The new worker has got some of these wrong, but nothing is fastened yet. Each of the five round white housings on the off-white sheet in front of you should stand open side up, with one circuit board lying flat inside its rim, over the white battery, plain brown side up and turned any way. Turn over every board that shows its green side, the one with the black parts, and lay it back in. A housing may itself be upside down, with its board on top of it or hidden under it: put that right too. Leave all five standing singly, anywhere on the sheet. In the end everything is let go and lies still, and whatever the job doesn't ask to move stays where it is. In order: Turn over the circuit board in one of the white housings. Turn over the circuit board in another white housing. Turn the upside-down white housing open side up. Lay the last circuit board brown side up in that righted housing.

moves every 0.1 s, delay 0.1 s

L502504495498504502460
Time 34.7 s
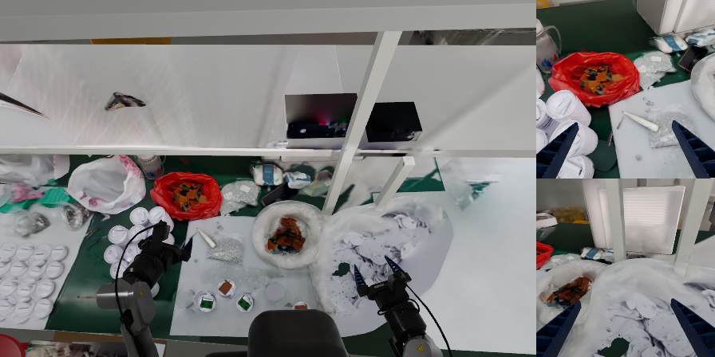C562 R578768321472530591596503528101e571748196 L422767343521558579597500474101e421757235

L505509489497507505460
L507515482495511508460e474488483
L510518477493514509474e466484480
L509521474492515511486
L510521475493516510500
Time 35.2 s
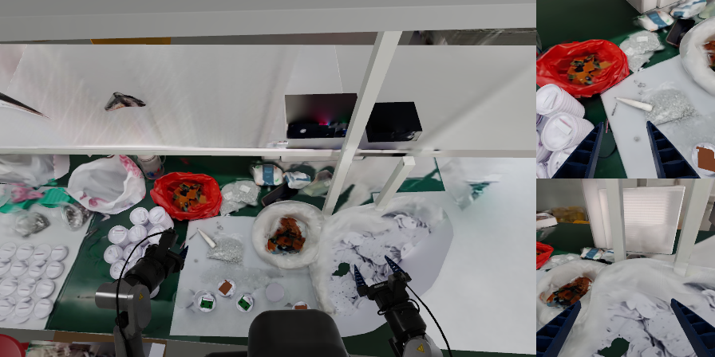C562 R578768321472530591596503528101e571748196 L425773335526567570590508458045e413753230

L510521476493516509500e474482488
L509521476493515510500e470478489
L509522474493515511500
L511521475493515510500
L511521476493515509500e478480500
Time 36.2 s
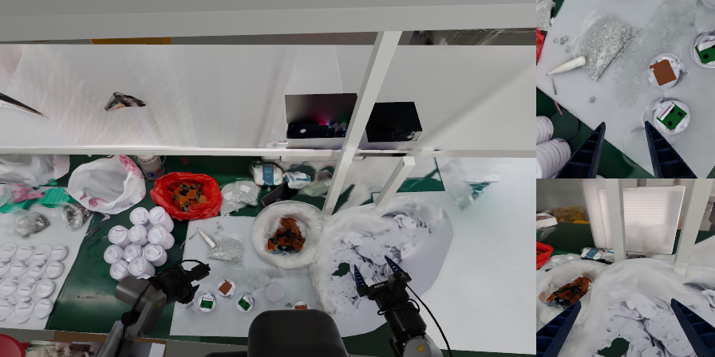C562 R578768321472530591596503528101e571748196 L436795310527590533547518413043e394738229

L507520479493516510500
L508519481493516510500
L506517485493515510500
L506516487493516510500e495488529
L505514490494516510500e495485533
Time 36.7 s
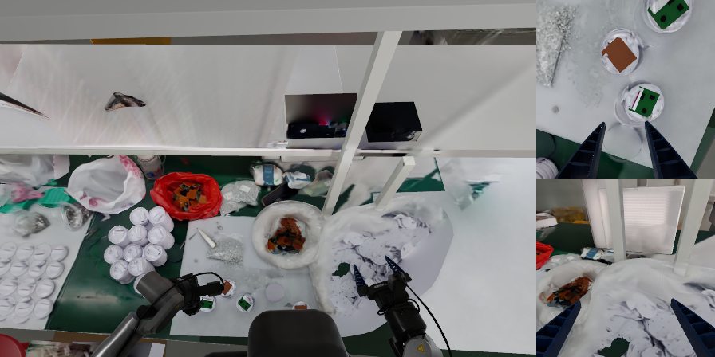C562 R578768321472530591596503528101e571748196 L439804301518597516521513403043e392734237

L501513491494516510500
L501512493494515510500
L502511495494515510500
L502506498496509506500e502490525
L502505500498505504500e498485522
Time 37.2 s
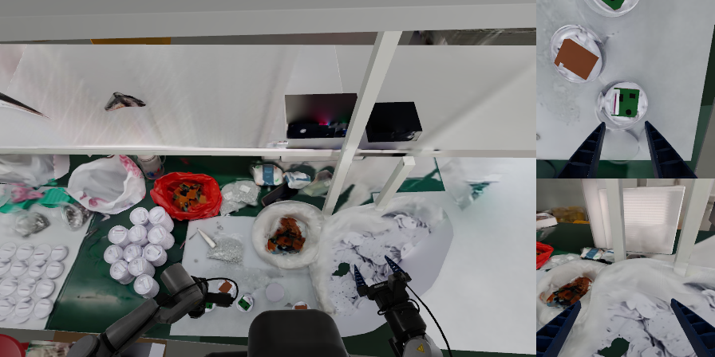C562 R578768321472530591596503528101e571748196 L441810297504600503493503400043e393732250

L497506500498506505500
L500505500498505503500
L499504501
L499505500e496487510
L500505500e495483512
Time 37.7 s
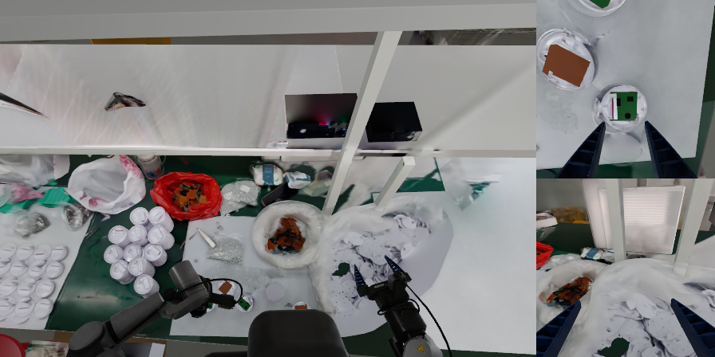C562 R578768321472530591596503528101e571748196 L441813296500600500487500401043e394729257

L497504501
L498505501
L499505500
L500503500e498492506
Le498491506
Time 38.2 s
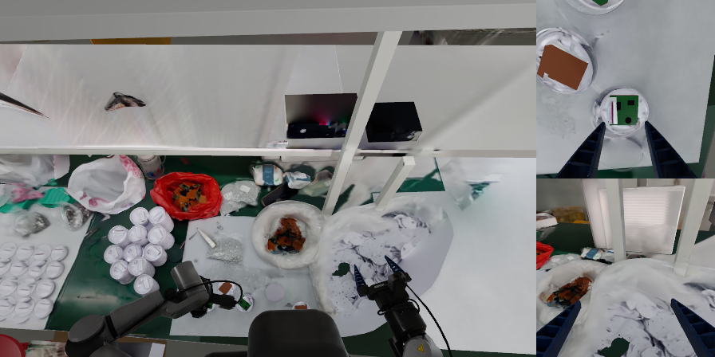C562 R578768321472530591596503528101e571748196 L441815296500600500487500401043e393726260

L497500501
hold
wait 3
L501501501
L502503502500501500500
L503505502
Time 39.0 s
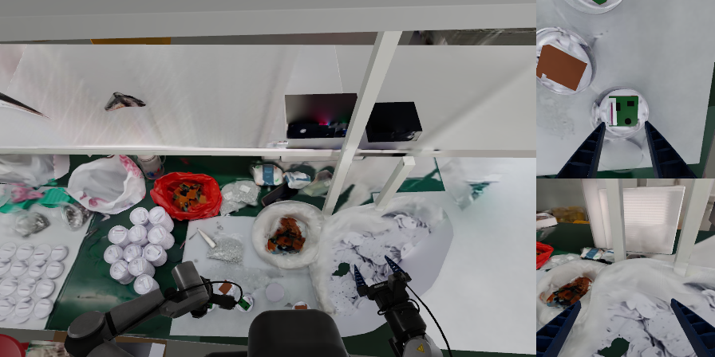C562 R578768321472530591596503528101e571748196 L440816297500600500486500401043e393724262

L503504502500502499500e501494508
L503505501e500491509
L499505501
L500505499
L500505499
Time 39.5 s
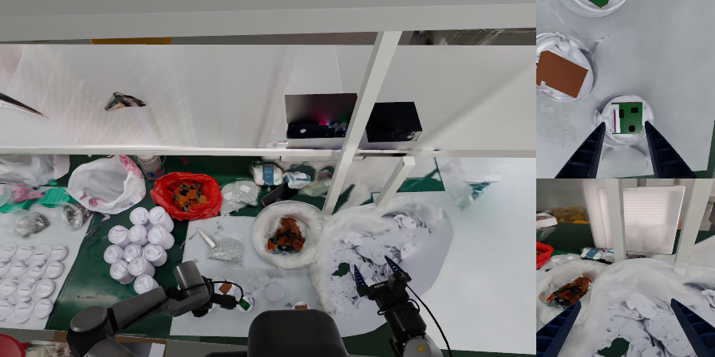C562 R578768321472530591596503528101e571748196 L441818297500600500485500401043e394723264

L501506499
L501505499e501496505
L501504499e501495506
L499503500
L499502499
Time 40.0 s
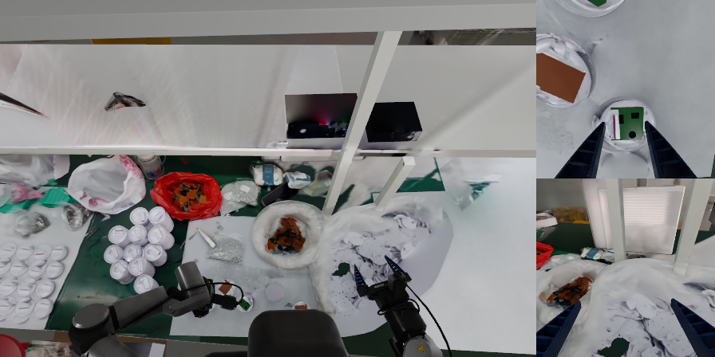C562 R578768321472530591596503528101e571748196 L441820297500600500484500401043e394722265

hold
hold
hold
L501501500500500500477
L501501500500500500477
L501500500500500500487
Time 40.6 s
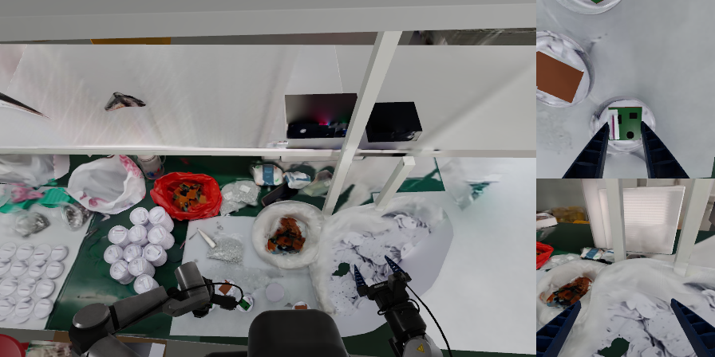C562 R578768321472530591596503528101e571748196 L441821297500600500485500401032e394722265

L501500500500500500490
L501500500500500500490
L500500500500500500490
R493501501498498503460 L501493500501500499490
R486501501495497506460 L502486501501500497490
R474502502492495509468e522494502 L510477507503500490490
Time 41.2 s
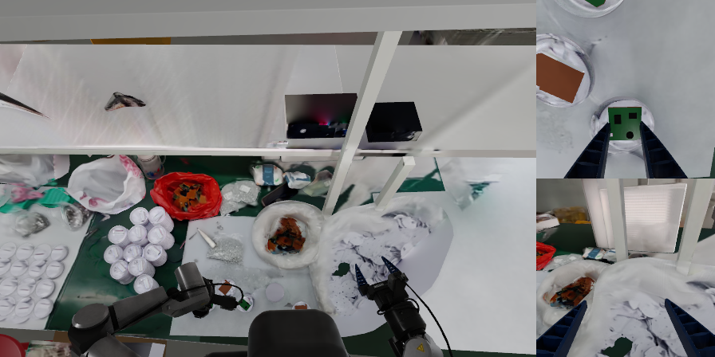C562 R575768321469532590595509529068e573748197 L442818297502600500485501401031e393720264

R465502503491494511488e525494505 L516471511504500484490
R475502501495495507500 L509480508503499489490
R475501502496496506500 L510483509503498491490
R468502503494496508500 L518480510502499487490
R465501504494495508500e509503511 L518478513503499487490
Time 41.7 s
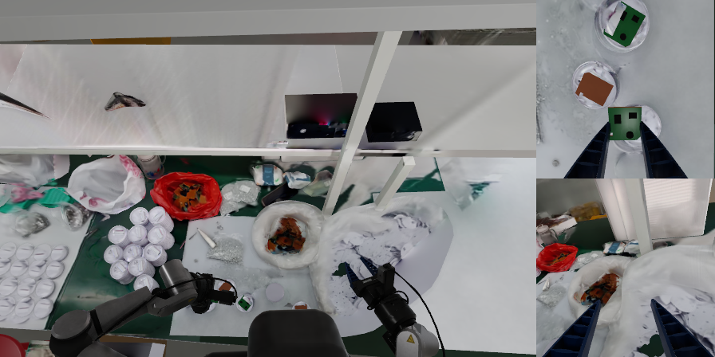C562 R563769322459537583591526533056e579747199 L449808301523597505486508401031e388714261

R465501503494495508500e510503512 L517479513503498488490
R464502503494494508500 L520477513502498486490
R465501503494495508500 L518478513502498487490
R466501503494495508500 L517480514502497488490
R463501503494495509500 L520480514502497487490
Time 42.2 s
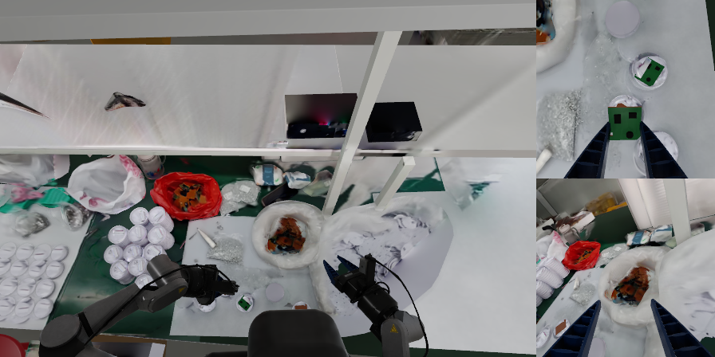C562 R546771323447539575582543536056e580750206 L460797307545589509491515401031e386711258

R466502503494496509500 L518481514501497487490
R466502503494496509500e501506517 L516483513501496487490
R464502503493495509500e502506519 L516484512501495487490
R466502503494495508500 L514486510501495488490
R466502503493495509500 L514486510501494487490
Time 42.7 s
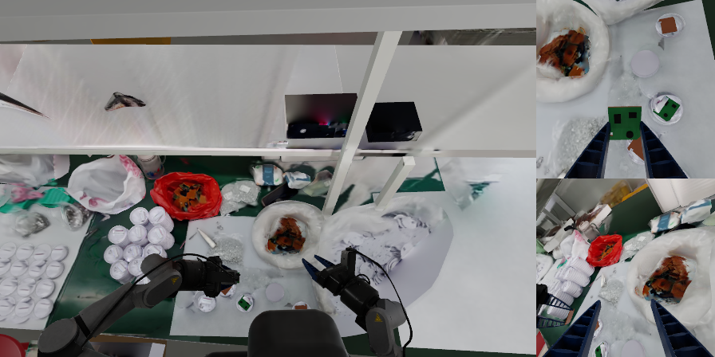C562 R528772324435537566571560536056e579754214 L469789313564576514501518402031e385712256

R464503502492495510500 L514486510501494485490
R470501502494495508500 L511490508501495488490e501516488
R470500502493495509500e503503519 L510490508501493488490
R467501502491494512500e504503522 L513488509501491484490
R468502501491493513500 L511489509501489482490
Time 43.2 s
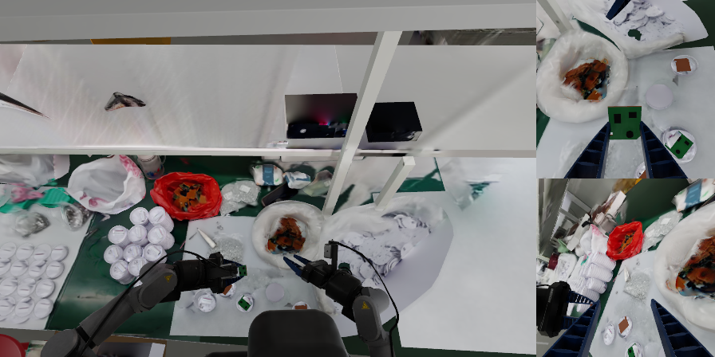C562 R512773325424534555556576532056e577757223 L476782317578558523516518403031e386719250

R472502502490494513500 L510490508501488483490
R475501501490494513500 L508491507501488483490
R477500501490493513500e500501522 L507492506502488483490
R480501501490493513500e502500522 L505494506502487483490
R483502501490494512500 L505494505501487484490
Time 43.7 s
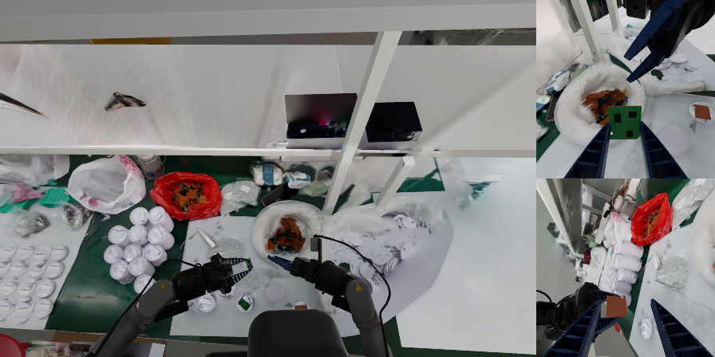C562 R499773325411522541532592522056e575758234 L482777321586531541539513409031e391733238

R485502500490494512500 L504494505502487484490
R486500500490494513500 L503494505503487484490e537534464
R493500501494496507500 L500498503501491490490
R494500501494496507500e503498514 L499498504501491491490
R493499500493495510500e502497516 L500495505503489489490
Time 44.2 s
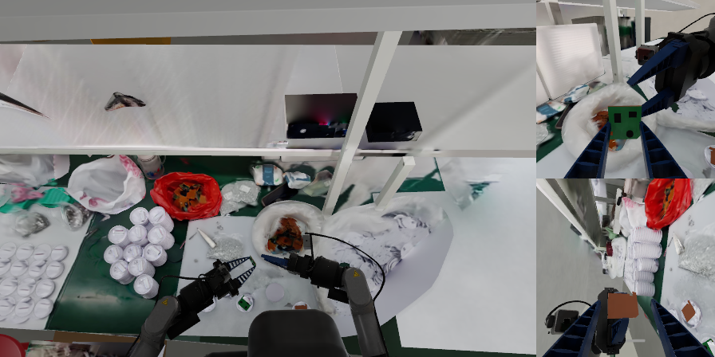C562 R493773325405509529512599509056e573759242 L484774323581509558558504419031e405747223

R495502500494497507500 L502497502501492490490
R495501499496498505500 L499500501500497496490
R494500498497498504500 L497500502
R495499499497498504500 L497500501
R495499499498498502500e504498506 L498499501
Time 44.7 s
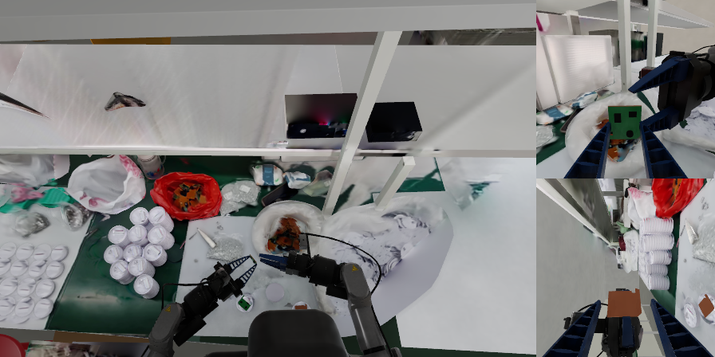C562 R490773325403501524501600501056e572758246 L485774324576500565565500424031e413752218

R494500500e506498504
R495501499
R497500499
hold
hold
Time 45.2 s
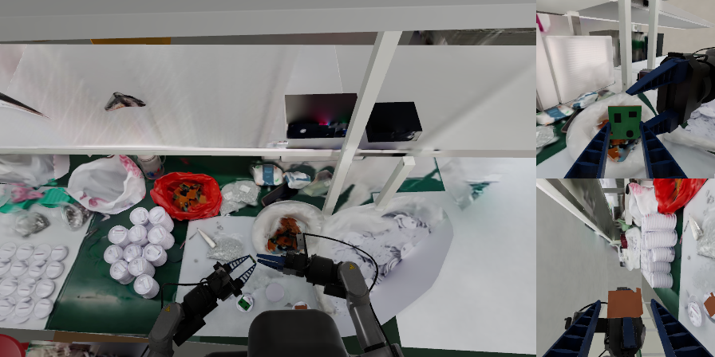C562 R488773325403500523500600500056e573758248 L485773324576500565565500424031e413752218

hold
R496500499
R494500498
R495500498
R496500498
R495500498
R495500498
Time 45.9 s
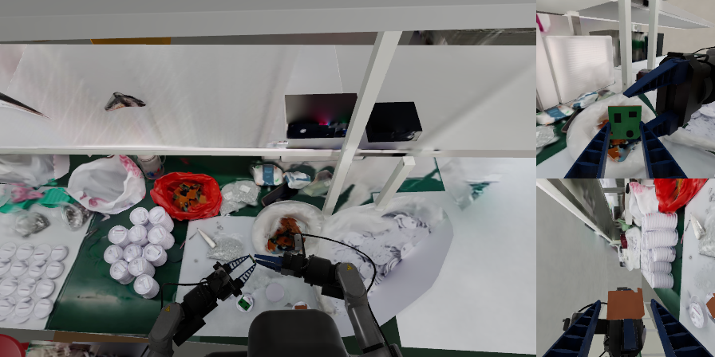C562 R486773324403500523500600500056e572758248 L484774324576500565565500424031e413752218

R495500498e506498501
R495500498e507498501
R495501497
R497499499
hold
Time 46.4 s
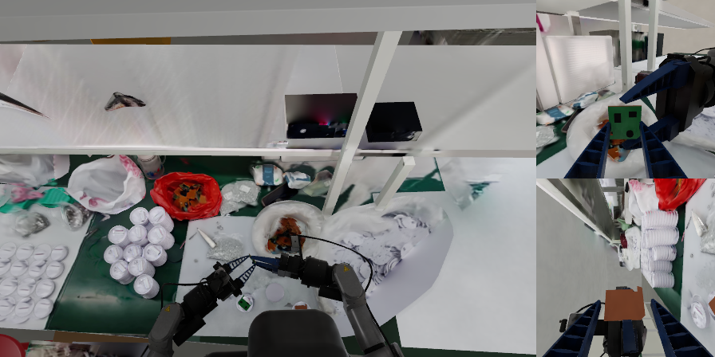C562 R484773323403500523500600499056e573758248 L484774324576500565565500424031e413752218

R500499500501500501473
R500500500501500500473
R500500500500500500485
R500500500500500500489
R500500500500500500489
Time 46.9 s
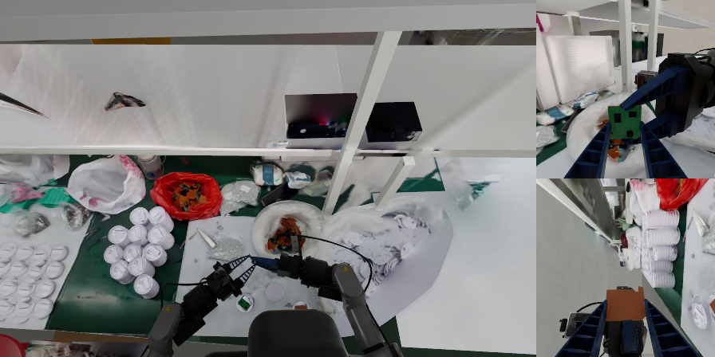C562 R484773323403500523500600500040e573758248 L484773324576500565565500424031e413752218

R500500500500500500490
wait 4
L500500500500500500518
L500500500500500500518
L500500500500500500513
hold
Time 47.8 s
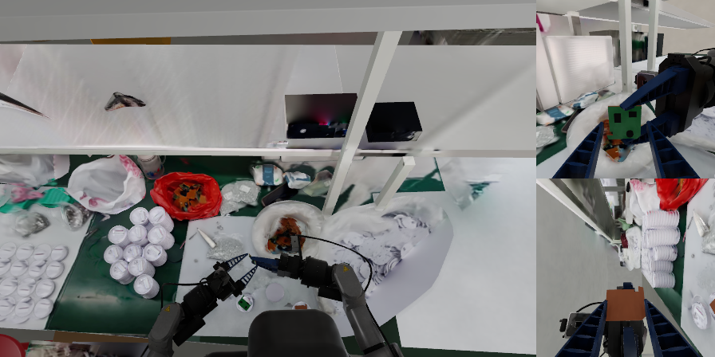C562 R484773323403500523500600500040e573758248 L484773324576500565565500424048e412752218

hold
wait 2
L494501496498501502500
L489502492496503504500
L478506489494504507500
L470510489493505508500
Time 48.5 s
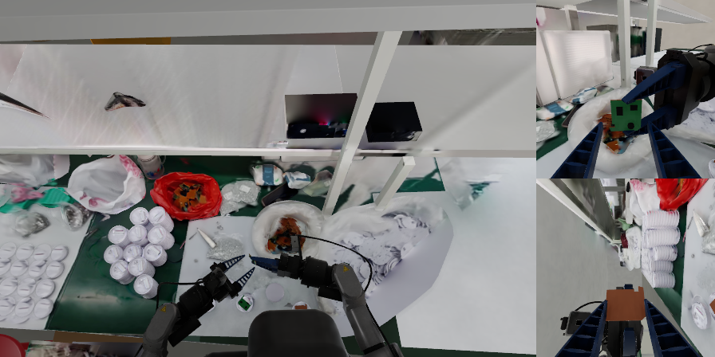C562 R484773323403500523500600500040e573758248 L481774322578506563563499422048e408749218

L479507493496503506500
R497504499503500498490 L479507495496503505500
R493507497506499495490 L473510492494504506500
R493505496506498496490e506498504 L473510495495503506500
R487507492508497494490e505498504 L474509495495503506500
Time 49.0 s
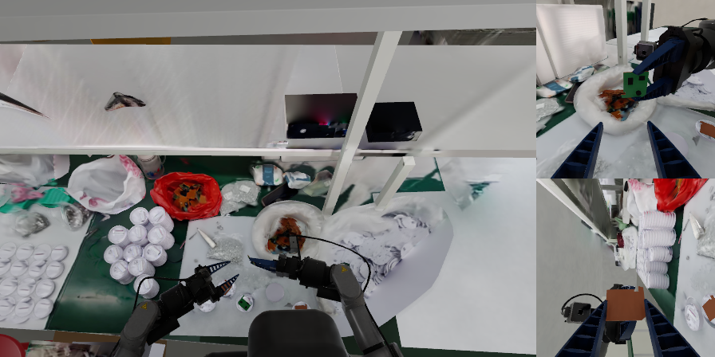C562 R482775322403503522504600505040e573758248 L468779318580520556557499418048e397739220

R481514488511497491490 L470512494494503507500
R481510488510497493490 L473509497495502507500e491489502
R482511488509497493490 L474509496495502506500e492490501
R479514487512497491490 L470511494495502508500
R482510488510497493490 L474510496495501507500
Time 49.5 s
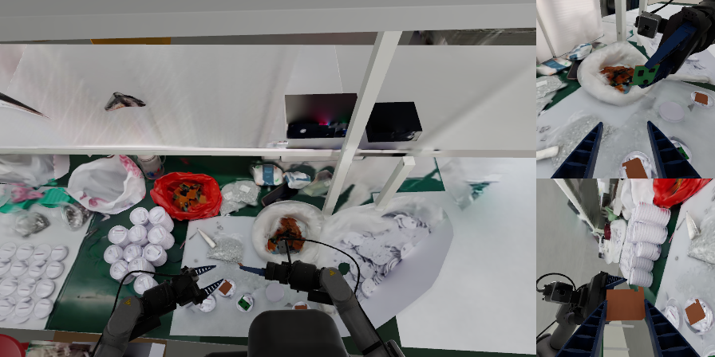C562 R474781318403513520518596523040e573758248 L455784315580535550554497416048e391732221

R480511487510497492490 L475510496495501507500
R477516485513496489490 L471512495493501509500
R472516481515495489490e498499505 L470512495492500511500
R472516482516495489490e497499506 L474511495493500511500
R473519481516495488490 L479510495493499511500
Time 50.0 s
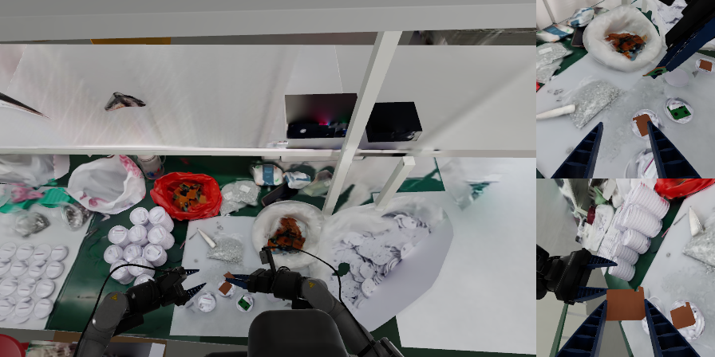C562 R463789311405527519532583546040e570758249 L440790313573552544554496416048e385722224

R472518482515495489490 L481508496493497511500
R472517482515495489490 L484507496493497510500e492480505
R474517483515496489490 L485507496493496510500e494481507
R477516485515496489490 L488506497493495510500
R479515486514496489490e483502497 L489505497493496509500
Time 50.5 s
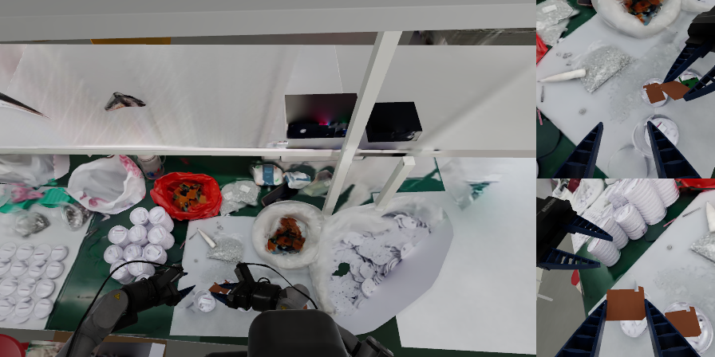C562 R450800303412543522545554571040e563759248 L430794312556572541561496421048e380710229

R483515488514496489490e485501498 L491504497493496509500
R485513489515495489490 L492504498493494509500
R487512491515495489490 L494503498493494509500
R489513491514496488490 L494503497493494508500
R492513493514496488490 L494502499493495508500
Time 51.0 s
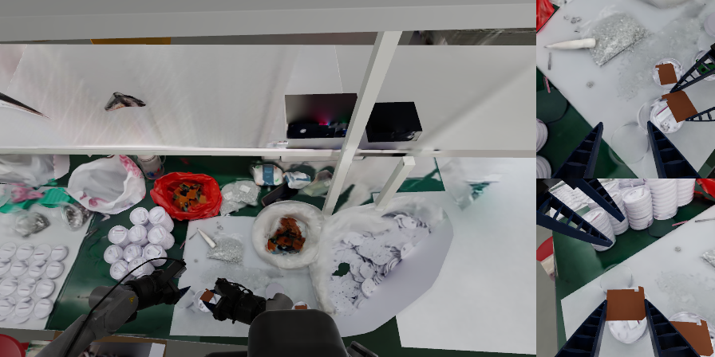C562 R444807300420553529547526584040e555760245 L426796311541584536570496429048e378700235

R493511493514496488490e487500494 L494503498493494508500
R497507495508498493490e495500501 L498501500496497504500
R496505496505498496490
R499508499506498495490
R498506498504498497490
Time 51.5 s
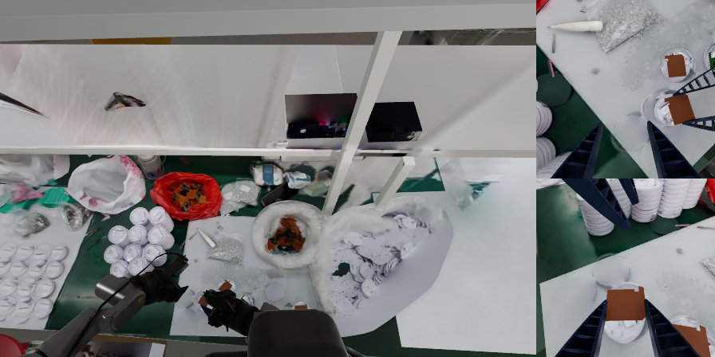C562 R442811298427558536546503589040e550761242 L424797310532589532574497433048e378699238

R499505498
R499505499
R499505499
R499504499
R499504500
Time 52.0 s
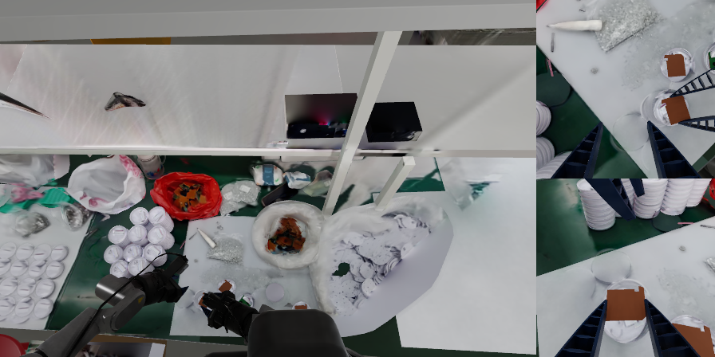C562 R441814298428559536545500589040e549761242 L424797310533589532574497433048e378699238

R499505500
R499503499
hold
hold
hold
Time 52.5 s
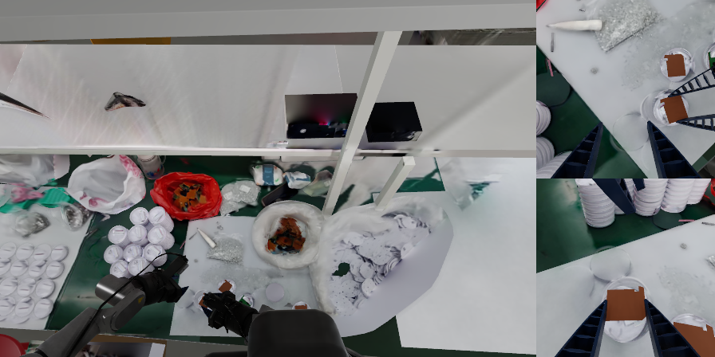C562 R441815298428559536545500590040e549761242 L424797310533589532574497433048e378699238

R500501499
R501503499
R502504499
R502505499
R501506499
R501506499
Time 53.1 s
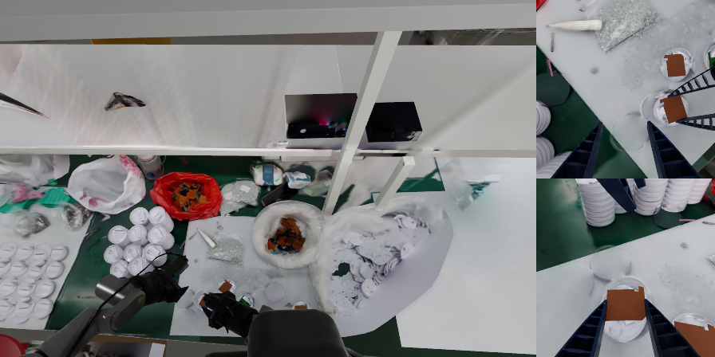C562 R442817298427559536544500590040e549761242 L424797310533589532574497433048e378699238

R500505499
R500505499
R500505500
R500504500
R499502500
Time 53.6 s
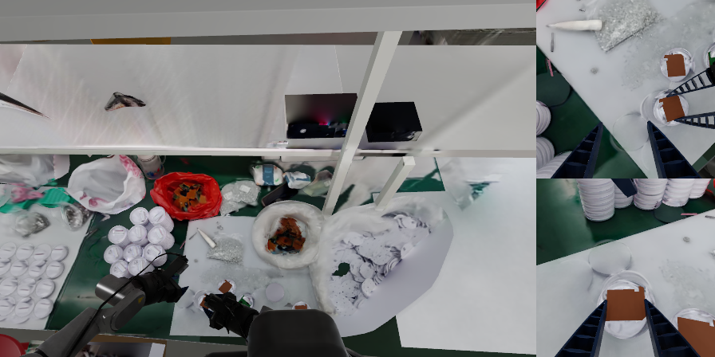C562 R442819297428559536544500590040e549761242 L424797310533589532574497433048e378699238

R500502500e496500495
Re497500495
R501502500
hold
hold
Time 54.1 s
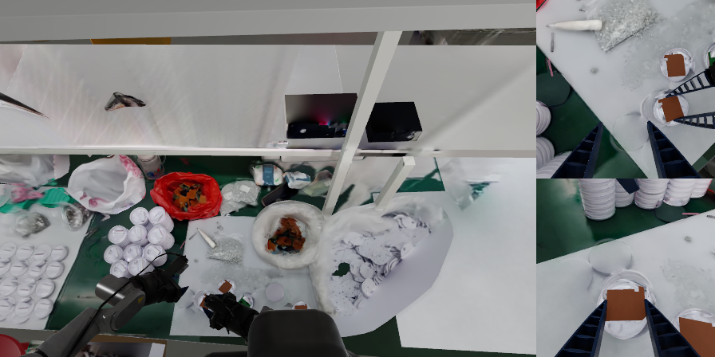C562 R442820297427559536544500590040e548761241 L424797310533589532574497433048e378699238

hold
hold
R500501500499501500514
R500501500500501500509
R500500500500500500506
hold
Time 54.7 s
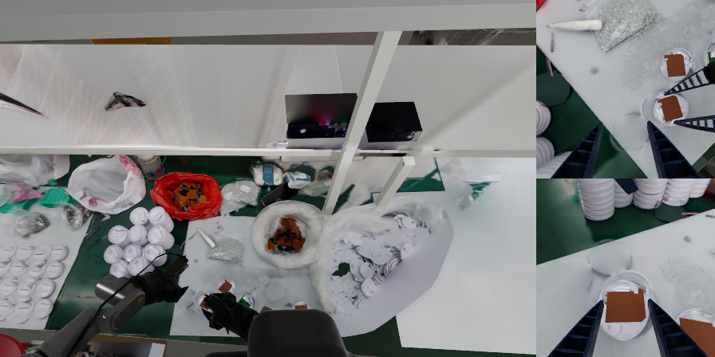C562 R442820297427559536545500589050e548761240 L424797310533589532574497433048e378699238

hold
hold
R502494500 L506501498499500501500
R504487500 L513502497498500502500
R513480501497501503500 L526503494497500503500
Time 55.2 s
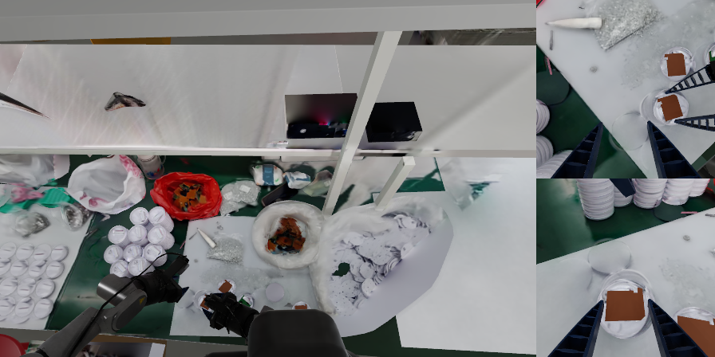C562 R442819297428559536545500590050e549761241 L425797310531590531575497434048e379700239

R523477502495501504500 L533503493496500504500
R518486503497501502500 L525501496498501502500
R519487504498501502500 L519501498499501502500
R526485502497500503500 L519503495498500503500
R535486504497501503500 L526503495498501502500
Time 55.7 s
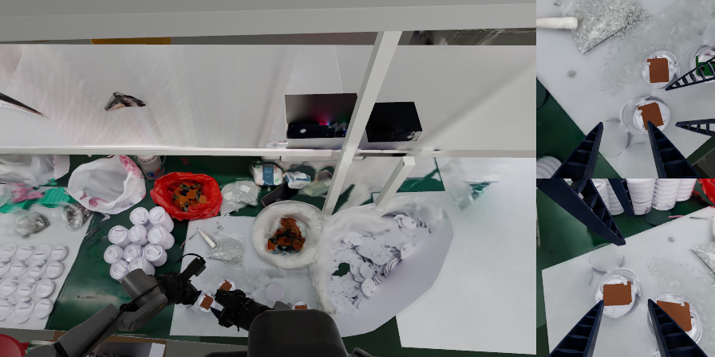C562 R452811298426558533545508589050e560761241 L436799307525593526576497435048e380708243

R523490504 L517501498
R523491503498501502500 L517501497499500501500
R529489502496500503500 L519503496498500503500
R536489505497501502500 L525504495497501502500
R523490505 L517502498
